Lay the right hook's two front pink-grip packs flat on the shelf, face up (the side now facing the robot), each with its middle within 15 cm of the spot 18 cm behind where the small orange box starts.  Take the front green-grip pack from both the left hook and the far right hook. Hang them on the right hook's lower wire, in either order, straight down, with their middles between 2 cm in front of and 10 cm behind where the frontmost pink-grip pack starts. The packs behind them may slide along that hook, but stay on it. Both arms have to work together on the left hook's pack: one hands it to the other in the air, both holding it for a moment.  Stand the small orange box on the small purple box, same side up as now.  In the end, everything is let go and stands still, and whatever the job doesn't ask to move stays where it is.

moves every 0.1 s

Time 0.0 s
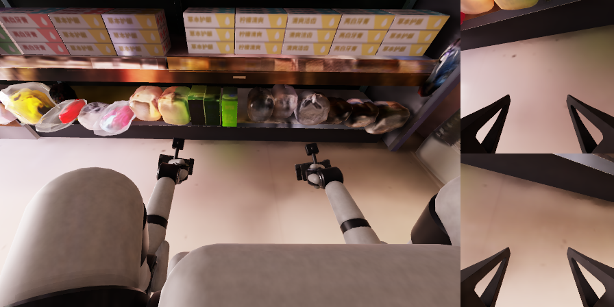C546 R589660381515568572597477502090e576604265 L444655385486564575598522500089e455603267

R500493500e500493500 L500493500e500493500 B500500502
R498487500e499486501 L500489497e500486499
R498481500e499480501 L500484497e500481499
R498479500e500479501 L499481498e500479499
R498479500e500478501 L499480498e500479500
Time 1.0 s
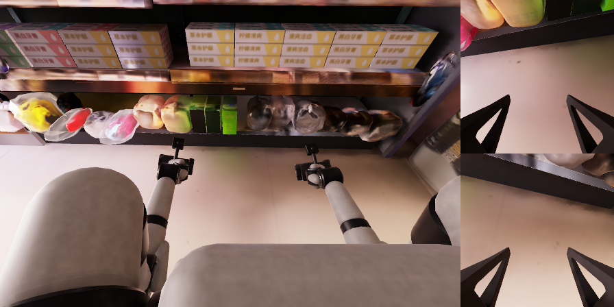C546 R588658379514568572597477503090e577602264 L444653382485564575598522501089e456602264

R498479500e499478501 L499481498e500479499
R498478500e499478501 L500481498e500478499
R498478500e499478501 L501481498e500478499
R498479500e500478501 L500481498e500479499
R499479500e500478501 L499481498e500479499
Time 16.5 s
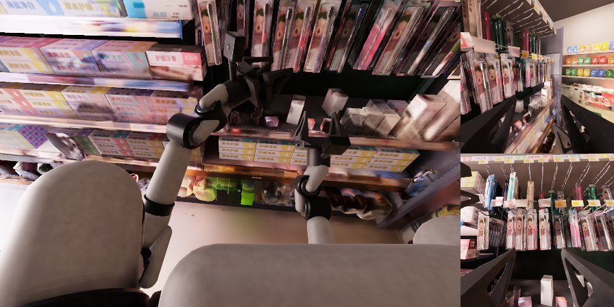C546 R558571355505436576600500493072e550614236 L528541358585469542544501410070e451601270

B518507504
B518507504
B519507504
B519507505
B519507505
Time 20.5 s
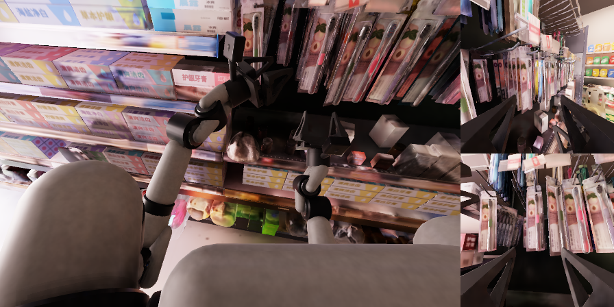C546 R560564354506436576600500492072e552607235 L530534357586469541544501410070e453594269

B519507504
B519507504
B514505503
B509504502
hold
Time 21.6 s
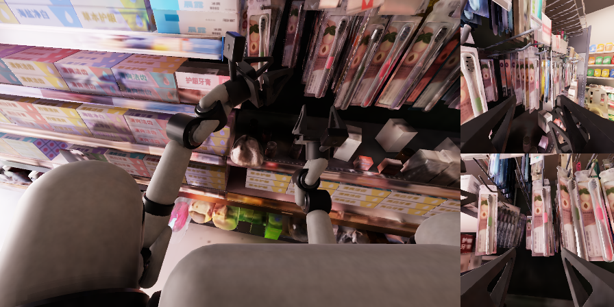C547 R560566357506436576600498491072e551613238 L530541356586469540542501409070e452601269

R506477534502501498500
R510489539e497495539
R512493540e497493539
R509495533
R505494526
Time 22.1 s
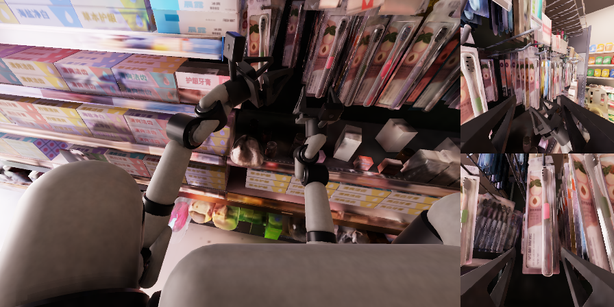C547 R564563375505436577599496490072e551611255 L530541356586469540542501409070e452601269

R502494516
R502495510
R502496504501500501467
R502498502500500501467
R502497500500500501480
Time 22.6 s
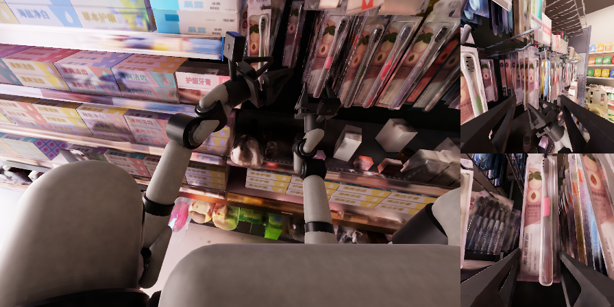C547 R564562378505436576599496490055e551610260 L530541356586469540542501409070e452601269

R502498500500500500485
R502498500501500500485
R502498500500501501485
R501497498
R500497496
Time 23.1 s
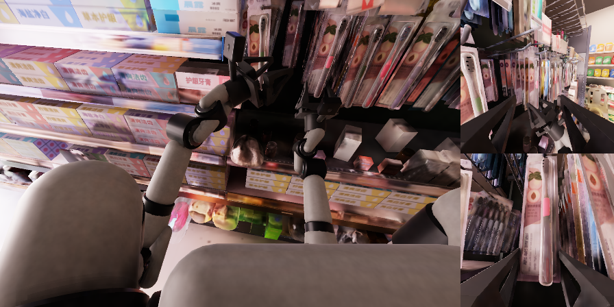C547 R564562378505435576599496490054e551610260 L530541356586469540542501409070e452601269

R500497495
R500498495
R500499496
R500499498
R501499499
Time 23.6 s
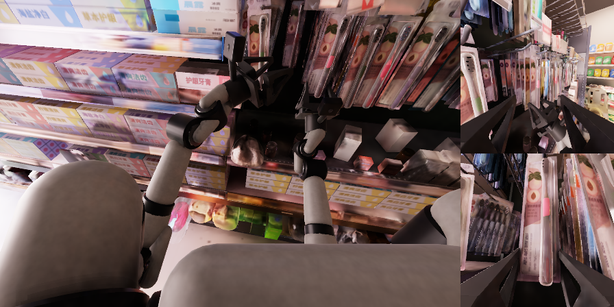C547 R564561377506435576599497490054e550610258 L530541356586469540542501409070e452601269

hold
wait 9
R499498496
R497499492
R496498485
R496498480
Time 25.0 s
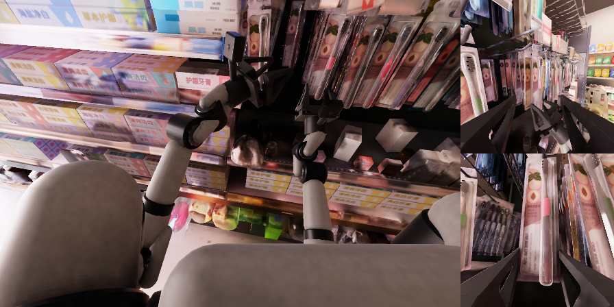C547 R563561373507436577599498489054e550611255 L530541356586469540542501409070e452601269

R496496478
R496496479
R497498488e506502489 Le500499500
R497499488
R496500485
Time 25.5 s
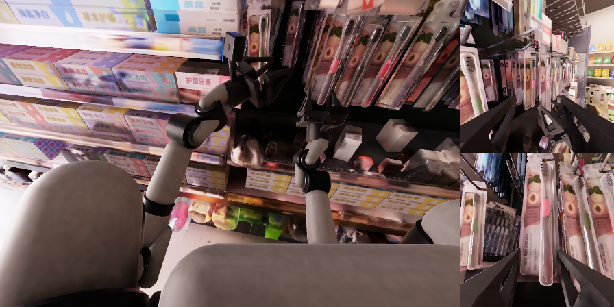C547 R562560365507436576599498489054e550613247 L530541356586469540542501409070e452601269

R496499488
R498499496
R498499500
R498499500
R498500501
R498500501
R498500501
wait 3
R499507498
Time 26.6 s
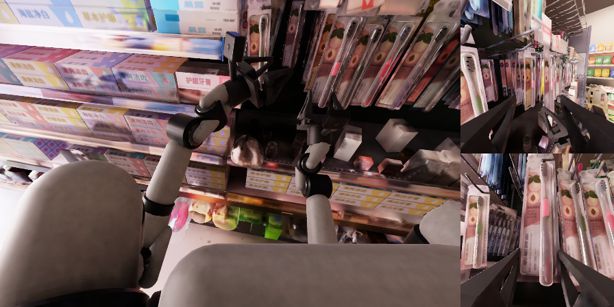C547 R561561362507435576599498489054e550613244 L530541356586469540542501409070e452601269

R498516495
R500533493
R503546492497499500490
R507558484493499501490
R509561475492499502490e496500467
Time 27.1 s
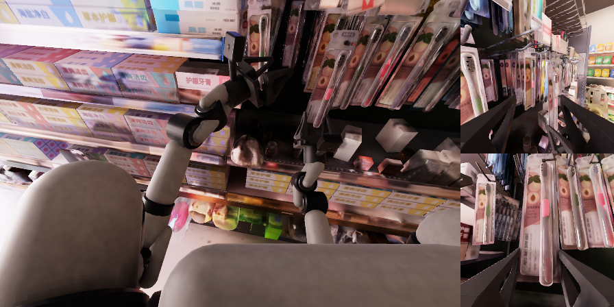C547 R561578357505438578600497491054e551614238 L530541356586469540542501409070e452601269

R508565471491499502490e496499465
R508567471491499502490
R508564471492499502490
R508564471491499501490
R509558475490499502490
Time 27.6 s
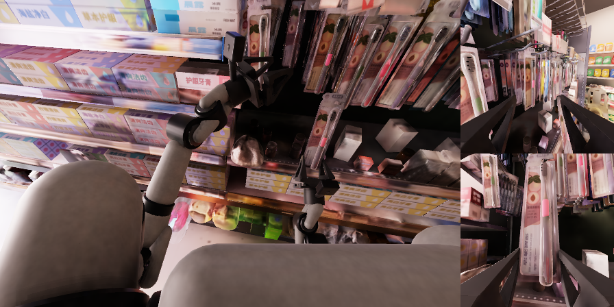C547 R565609344506450586600499493054e552613225 L530541356586469540542501409070e452601269

R509552479489500502490
R511541488488501502490
R512533495487502503490e509497489
R514524506483504503490e507497490
R517514512482506504490
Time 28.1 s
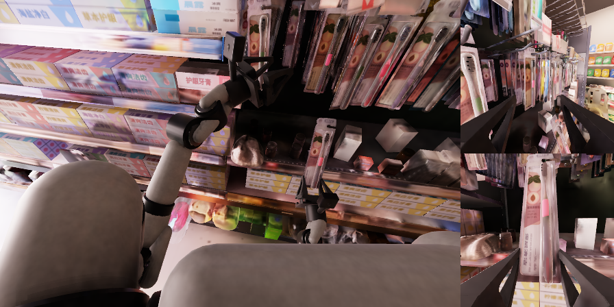C547 R570627342510473596600501490054e555612220 L530541356586469540542501409070e452601269

R518499521482507504490
R519494527481508504490
R521485532480509504490
R521481536480509504490
R521476538481509504490e485505544
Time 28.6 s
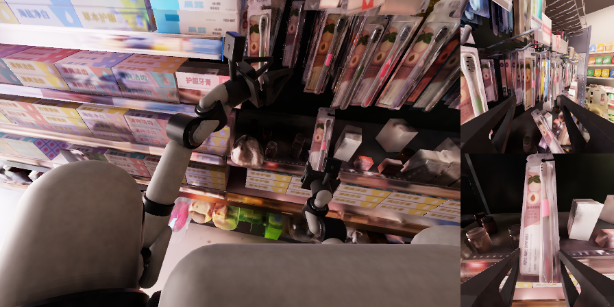C547 R578625357523512597597502477054e554613227 L530541356586469540542501409070e452601269

R521478539480509504490e481503555
R521478539480510505490
R520475540481509505490
R513480525490506503490
R505491509498503501490
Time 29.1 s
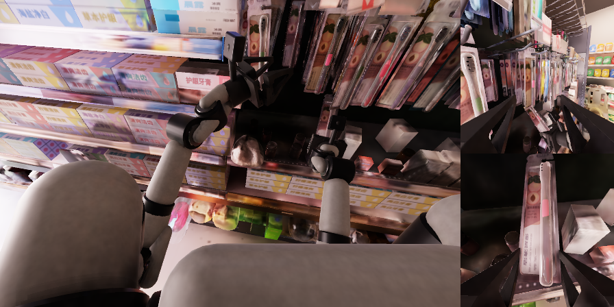C547 R586615373532539586594501465054e551612253 L530541356586469540542501409070e452601269

R502506497
R502508496
R502503498
R502502498
R501502498
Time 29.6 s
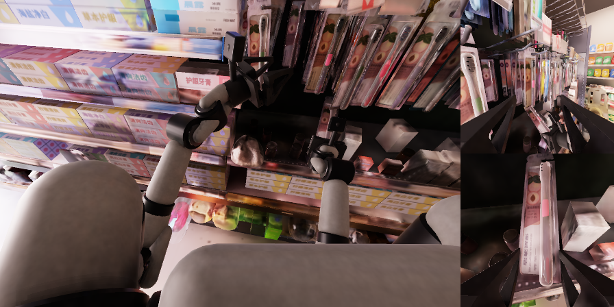C547 R587617372533540586593501464054e550612254 L530541356586469540542501409070e452601269

hold
hold
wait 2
R510507517493503502490
R519514533487506505490
R521511542486506506490
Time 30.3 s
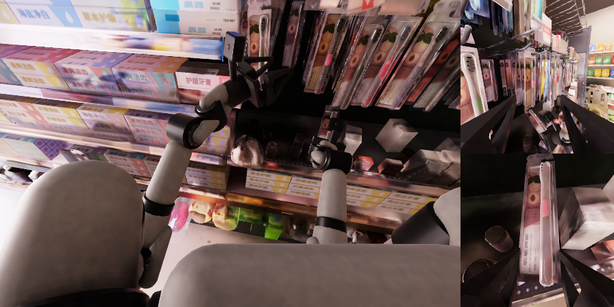C547 R592624379536552577591499459054e551608263 L530541356586469540542501409070e452601269

R515503542489504506490e490468562
R512510533489503506490e491467552
R504515528489501508490
R501515524490499507490
R505514520491499506490
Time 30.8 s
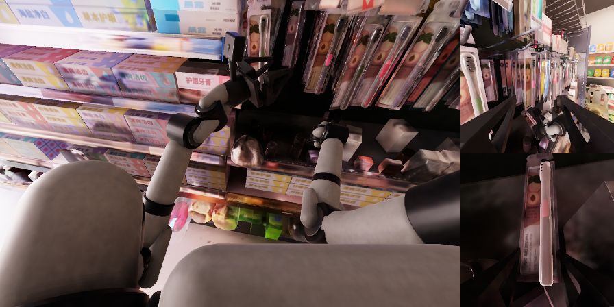C547 R599633392535570563588498453054e551594286 L530541356586469540542501409070e452601269

R501510515493498505490
R500508511494498505490e503476521
R501508507494499504490e501478518
R499507506495499504490
R494500508498499503514
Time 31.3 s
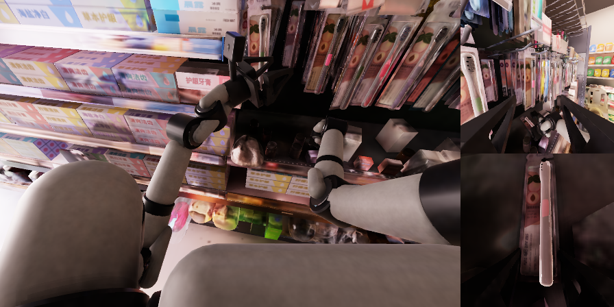C547 R600640394529579554589498455055e554585295 L530541356586469540542501409070e452601269

R498495506501500502514
R500497502501500501511
R500498501
R499498501
R499497502
R499498501
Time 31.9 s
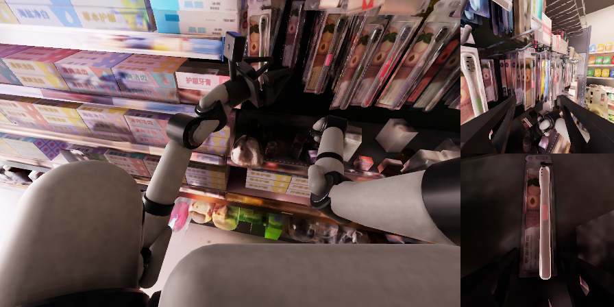C547 R600640395528579554589499455066e554583296 L530541356586469540542501409070e452601269

hold
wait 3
Re513505496
Re523507493
R506501496
R508504494
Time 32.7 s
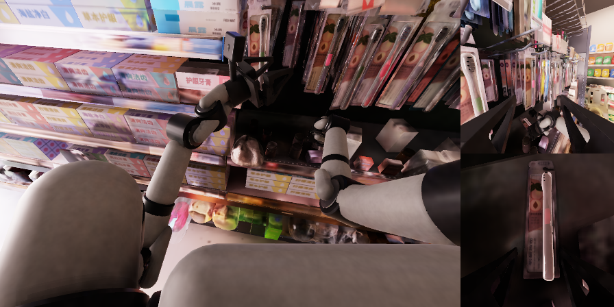C547 R600639396528578556589501454066e559585295 L530541356586469540542501409070e452601269

R501503497
R497501500
R497499501
R501500498
R501501498
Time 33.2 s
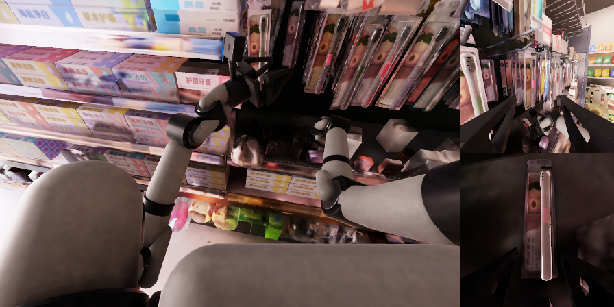C547 R600639396528579555589500455066e559585294 L530541356586469540542501409070e452601269

hold
hold
hold
hold
R497487497504500498500
R496475493509500496500
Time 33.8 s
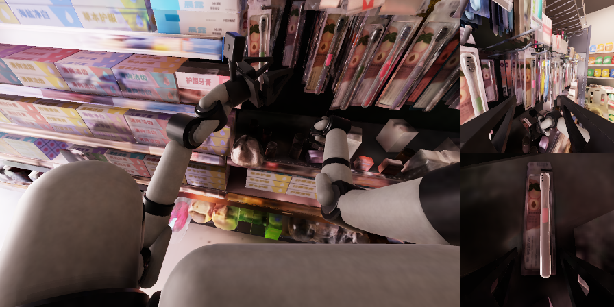C547 R600636395530576558589499455066e558589291 L530541356586469540542501409070e452601269

R492467485514499494500
R486470478516497494500e474538458
R482476466518494493500e473541444
R479479460521492493500
R476484453522490493500
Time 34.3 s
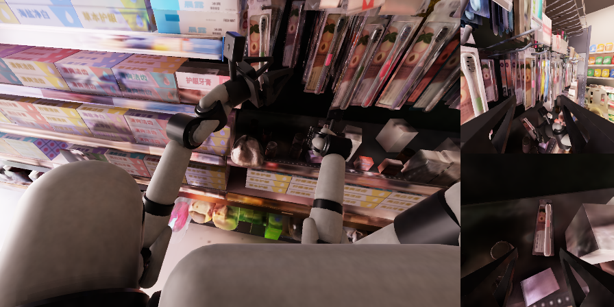C547 R590619383531548582593501464066e549606267 L530541356586469540542501409070e452601269

R490496467512495496500e500520449 Le500499500
R488498466512494496500
R491490482510495497500e506507466 Le500499500
R485486473514494496500
R482483467519493495500
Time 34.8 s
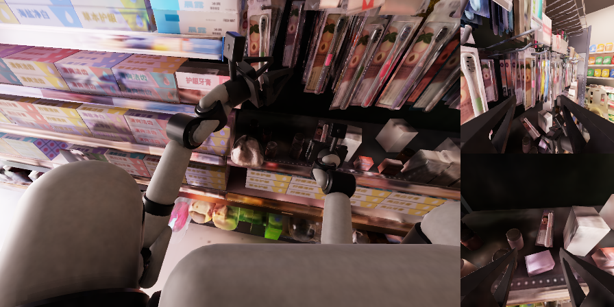C547 R584614369527525593596501472066e550613244 L530541356586469540542501409070e452601269

R474476462524492495500
R475479467523493495500
R474470473525493496500
R475465474525494496500
R476465477524494496500
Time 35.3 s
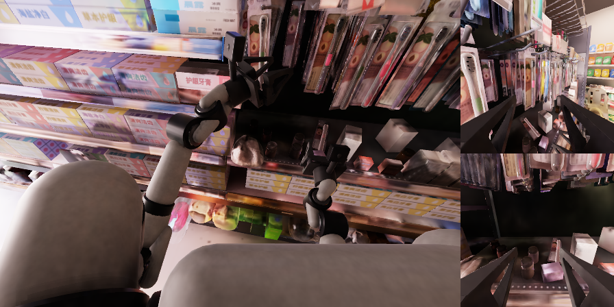C547 R572601354517482597599502483066e549613223 L530541356586469540542501409070e452601269

R477466480523495495500
R479465488521495495500
R480461494520496496500
R484455503518497497500
R486448509518498498500
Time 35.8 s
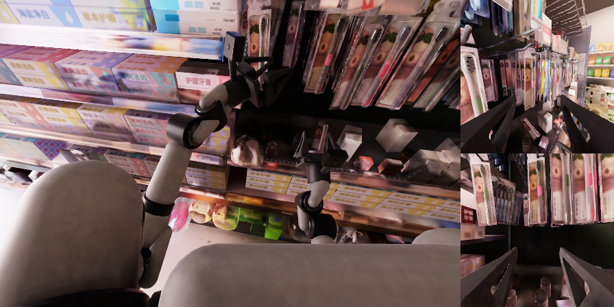C547 R562583350508451587600500490066e550613225 L530541356586469540542501409070e452601269

R489446511518499498500
R490446512517499498500
R495465508511500498500e494500523
R498483502505500499500e494499510
R499497500
